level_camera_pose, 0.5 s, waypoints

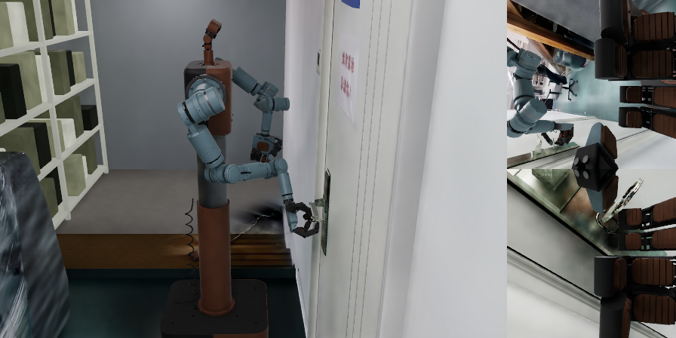R 251 835 1689, 98 -16 -8, -15 -97 18, 19, tips -74 -79 103, -72 -106 108, -50 -118 107, -14 -82 62, 5 -92 53. L 64 760 2169, -9 20 -98, -45 87 22, 21, tips -72 82 100, -70 110 105, -48 123 107, -12 82 61, 8 92 54. Base. Camera 1792, 0 34 94, 100 0 0
R563709672598484492485403518019t500500500i500500500m500500500r500500500l500500500 L516690792491520402455587522021t500500500i500500500m500500500r500500500l500500500 B500500500

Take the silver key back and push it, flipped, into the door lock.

R551709672598484492485403518021 L516690792491520402455587522024i500499500l500500499
